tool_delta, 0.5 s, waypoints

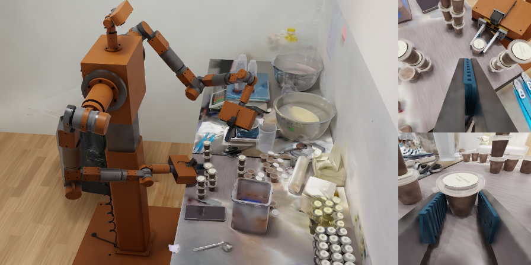R 31 1293 1595, 92 23 30, 31 1 -95, 33. L 130 1170 1660, -39 76 -52, -81 -1 59, 0. Camera 1309, 0 56 83, 100 0 0

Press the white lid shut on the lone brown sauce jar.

R500500500500500500524
